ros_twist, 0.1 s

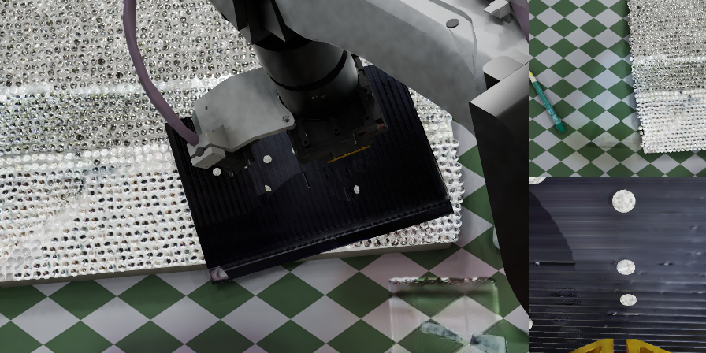R 318 -42 55, 3 -22 -97, 95 30 -4, 4. L 267 279 318, 46 2 -89, 2 -100 -1, 94. Camera 8 5 718, 38 1 -93, 0 -100 -1

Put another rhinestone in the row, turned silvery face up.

right_twist: {linear: {x: -0.003, y: 0.000, z: 0.004}, angular: {x: 0.00, y: 0.00, z: 0.00}}
right_gripper: {position: 0.002}
left_twist: {linear: {x: 0.000, y: 0.000, z: 0.000}, angular: {x: 0.00, y: 0.00, z: 0.00}}
left_gripper: {position: 0.094}
